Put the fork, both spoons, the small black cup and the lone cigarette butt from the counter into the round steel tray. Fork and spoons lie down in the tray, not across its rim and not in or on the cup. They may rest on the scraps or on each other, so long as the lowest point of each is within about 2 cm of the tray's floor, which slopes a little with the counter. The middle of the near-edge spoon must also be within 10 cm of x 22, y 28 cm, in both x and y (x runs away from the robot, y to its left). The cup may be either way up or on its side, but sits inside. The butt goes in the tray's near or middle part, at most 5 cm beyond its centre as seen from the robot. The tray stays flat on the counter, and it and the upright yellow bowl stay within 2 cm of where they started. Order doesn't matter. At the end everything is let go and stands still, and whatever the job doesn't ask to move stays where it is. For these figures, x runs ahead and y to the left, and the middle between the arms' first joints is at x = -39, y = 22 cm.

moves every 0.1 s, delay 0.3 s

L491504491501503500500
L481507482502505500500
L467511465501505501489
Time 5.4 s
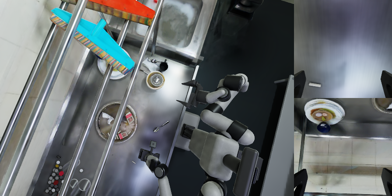C585 R545671273425561526468502405089e636693287 L506746172498600499596502471090e541658104

L463515459502506501489
L462519457503507500485
L462521456503508500491
L466522462503510501485
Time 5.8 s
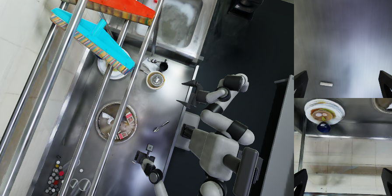C585 R545671273425561526468502405089e636693287 L497749166497600504592504462081e544657102

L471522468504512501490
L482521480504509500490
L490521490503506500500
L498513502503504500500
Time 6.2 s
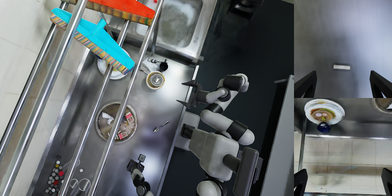C585 R545671273425561526468502405089e636693287 L482756151497600508587507451063e545658101

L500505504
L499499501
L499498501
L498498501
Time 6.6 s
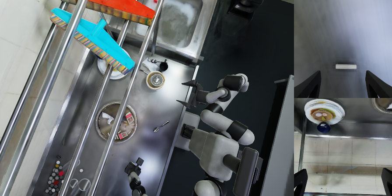C585 R545671273425561526468502405089e636693287 L477764145498599512582509443053e543663101

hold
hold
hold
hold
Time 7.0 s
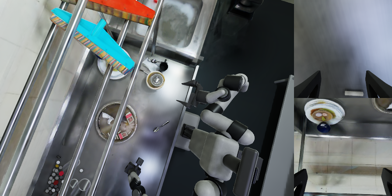C585 R545671273425561526468502405089e636693287 L477764145497599513582510443053e543663101

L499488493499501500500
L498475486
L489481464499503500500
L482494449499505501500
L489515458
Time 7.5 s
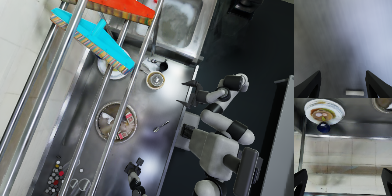C585 R545671273425561526468502405089e636693287 L477762145498599513581510442053e543662101

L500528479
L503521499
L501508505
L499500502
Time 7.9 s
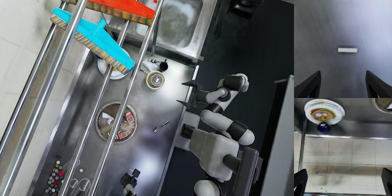C585 R545671273425561526468502405089e636693287 L470758129495599512578511439053e544660100

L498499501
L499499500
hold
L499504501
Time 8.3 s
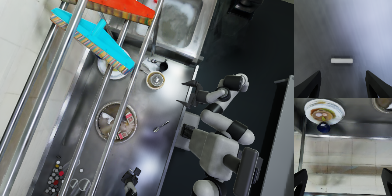C585 R545671273425561526468502405089e636693287 L472764129498599512578509438053e542664100

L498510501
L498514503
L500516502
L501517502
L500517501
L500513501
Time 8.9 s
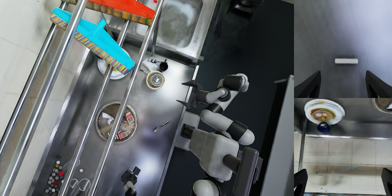C585 R545671273425561526468502405089e636693287 L470766130497599512578510438053e541666101

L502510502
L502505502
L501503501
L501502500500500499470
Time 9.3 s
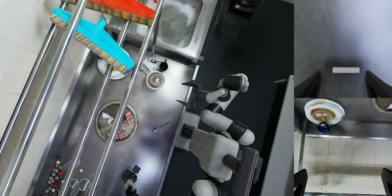C585 R545671273425561526468502405089e636693287 L470771130497599512578510438053e540670102

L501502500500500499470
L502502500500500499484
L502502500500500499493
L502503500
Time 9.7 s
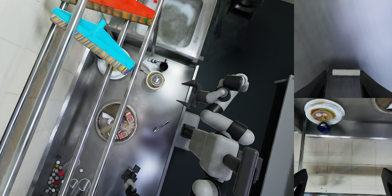C585 R545671273425561526468502405089e636693287 L470772130497599512578510438035e540670102

L502502500
L502502500
hold
L502489500
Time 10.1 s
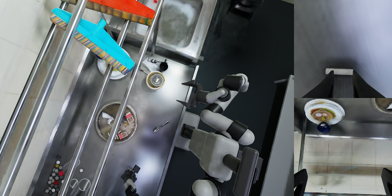C585 R545671273425561526468502405089e636693287 L469772130497599512578510438022e540670102

L503476501
L504463502
L497453500
L495468498
L495486497
L501498497
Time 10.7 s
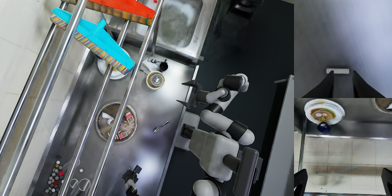C585 R545671273425561526468502405089e636693287 L473764132500599513578508437022e542665101

L501499497
L499498497
L499498498
L499498499
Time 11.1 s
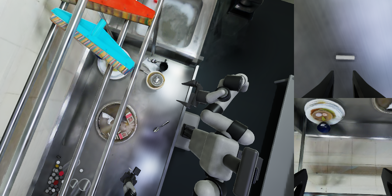C585 R545671273425561526468502405089e636693287 L471758133498599513577510437022e543661100

hold
hold
hold
L499510499500502500522
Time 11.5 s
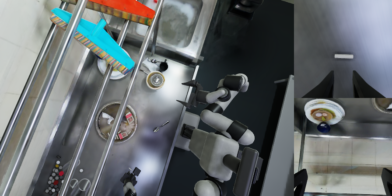C585 R545671273425561526468502405089e636693287 L471758132498599512578510438022e543661100

L497520498500503500522
L498527500500503500521
L499528507501502500511
L498516507501501500505
L498506505
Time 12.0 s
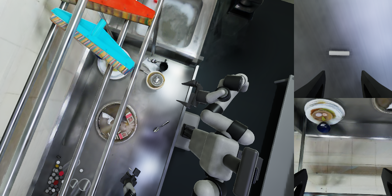C585 R545671273425561526468502405089e636693287 L471762129498599511577508437045e542663101

L498500503
L498500502
L498500502
L498500502
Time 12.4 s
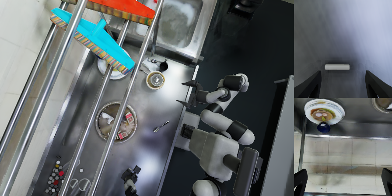C585 R545671273425561526468502405089e636693287 L471768130500599511577508436052e541668102

L499500502
hold
hold
hold
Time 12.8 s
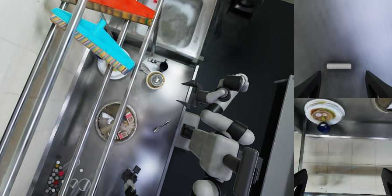C585 R545671273425561526468502405089e636693287 L471768131499599511577508436052e540668102

L498502503
L496504504
L497509503
L499514501
L502514500
L502509501
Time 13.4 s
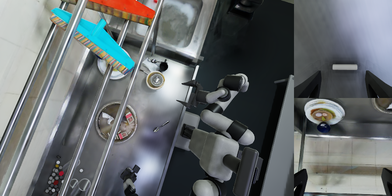C585 R545671273425561526468502405089e636693287 L469768132498599512576509436052e540669102

L500503500
hold
L500501499500500500471
L500501499500500500471
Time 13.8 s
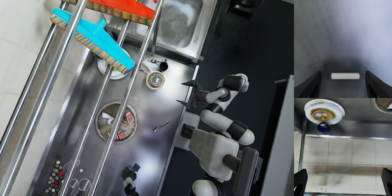C585 R545671273425561526468502405089e636693287 L469773132499599512576509436052e539672103

L501501500500500500484
L501501500500500500493
L501501499500500500493
L501501499500500500493
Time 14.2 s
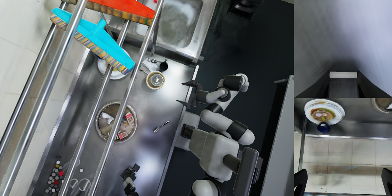C585 R545671273425561526468502405089e636693287 L469773132498599512576509436031e539672103

L502488500
L503476500
L502463501
L499455501
L498470500
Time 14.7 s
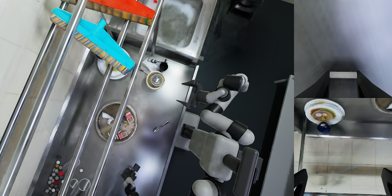C585 R545671273425561526468502405089e636693287 L470771133499599513576509435031e539670103

L498488497
L502499496
L502500497
L502500497
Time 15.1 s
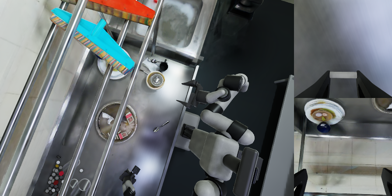C585 R545671273425561526468502405089e636693287 L469758135497599513575511435031e542662101

L501500497
L501500497
hold
hold
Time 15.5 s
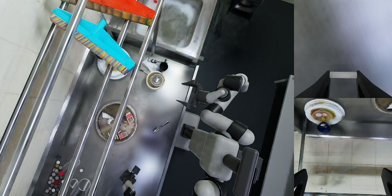C585 R545671273425561526469502405089e636693287 L470758135497599513575511435031e542662101

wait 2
L499498518
L499496535500498500490
L499494560
L496492573
L496492576502501501490
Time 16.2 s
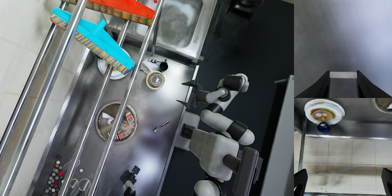C585 R545671273425561526469502405089e636693287 L470759136498599510578508437031e542663101

L497494574502500501490
L497495573501500501490
L498496573501500501490
L498497576502500501490
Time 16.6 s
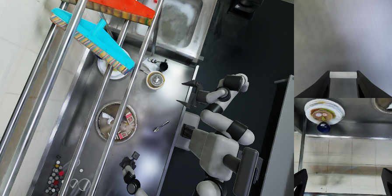C585 R545671273425561526469502405089e636693287 L469757161498599511579509439031e536667107

L498498576502500500490
L497503573501499500490
L497507571501498501490
L498516554
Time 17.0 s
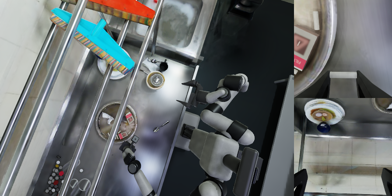C585 R545671273425561526469502405089e636693287 L469756189498599512581509442031e527676119

L499522536502500500490
L498522515
L499520506
L498511505
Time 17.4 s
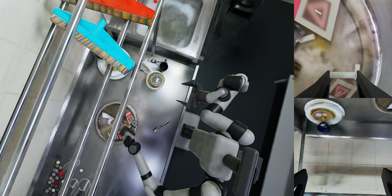C585 R545671273425561526469502405089e636693287 L468760212497599513582510444031e521685135

L498505507
L498501507501501502515
L497500505501501502515
L498499505501501501511
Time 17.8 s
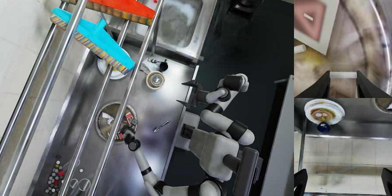C585 R545671273425561526469502405089e636693287 L468768212498599512583508445031e521689139

L498499504
L499499505
L499498505
L499499503
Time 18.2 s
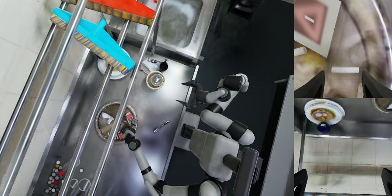C585 R545671273425561526469502405089e636693287 L467769212498599512583508445044e521689139

L499499502
hold
hold
hold
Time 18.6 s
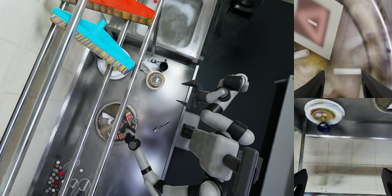C585 R545671273425561526469502405089e636693287 L467769213497599512583509445044e521689139

hold
L503485499
L506469498
L525464497502506498500
L541469493503511496500
L557484490502512494496
L563494491501512494500
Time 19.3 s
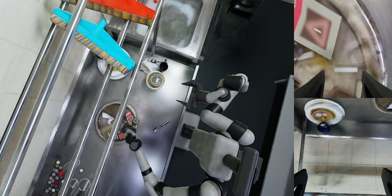C585 R545671273425561526469502405089e636693287 L469764215498599514582510444044e521688138

L564499494501511495500
L563500496502509496500
L563504496502509495500
L563507497503510495500
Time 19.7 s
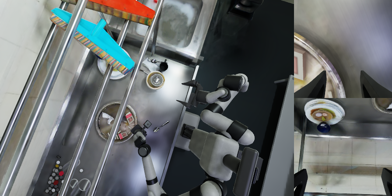C585 R545671273425561526469502405089e636693287 L490754215506598518571509431040e524680126

L559518498503512494493
L555526499503514494493
L533530500502508496500
L516531500
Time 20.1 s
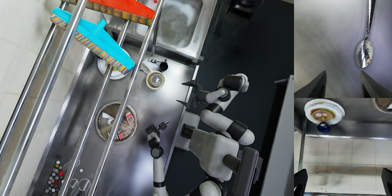C585 R545671273425561526469502405089e636693287 L516755215515597521560508421040e527679121

L504518501
L503504501
L503499500
L502499500
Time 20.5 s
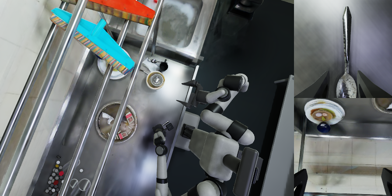C585 R545671273425561526469502405089e636693287 L531767215523595522551507414032e529686121

L502499500
L502499500
hold
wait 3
L503509500
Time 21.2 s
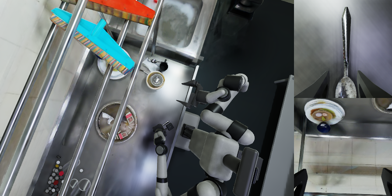C585 R545671273425561526469502405089e636693287 L532768215523595522551507414032e529686121

L505518500
L505521501
L503518502
L500511503
L500507502
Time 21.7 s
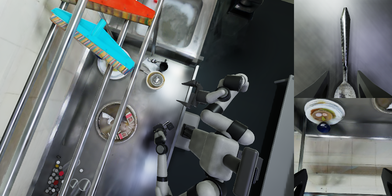C585 R545671273425561526469502405089e636693287 L532771215523595522551508414032e529688121

L499503501500501501468
L499502501500501501468
L500501501500500500483
L499501500500500500494
